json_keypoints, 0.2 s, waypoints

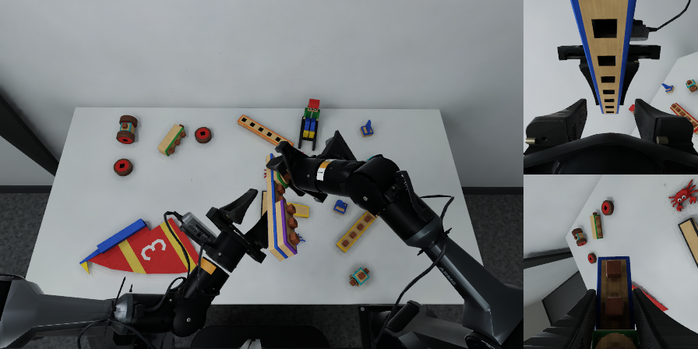R 281 -25 300, 42 57 -70, -39 -58 -71, 31. L 202 12 310, 83 -56 1, -38 -58 -72, 53. Camera -4 14 884, 42 -1 -91, 1 -100 1
{"right": {"points": [229.9, -94.1, 384.1, 290.7, -10.2, 318.3, 270.7, -40.0, 281.9]}, "left": {"points": [103.0, 79.6, 308.1, 188.1, -9.1, 283.1, 216.3, 33.4, 336.0]}}

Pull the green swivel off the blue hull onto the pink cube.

{"right": {"points": [230.2, -92.3, 385.8, 288.3, -13.1, 314.5, 274.2, -34.2, 288.7]}, "left": {"points": [102.3, 75.8, 309.1, 187.0, -13.3, 284.6, 215.0, 28.5, 337.2]}}
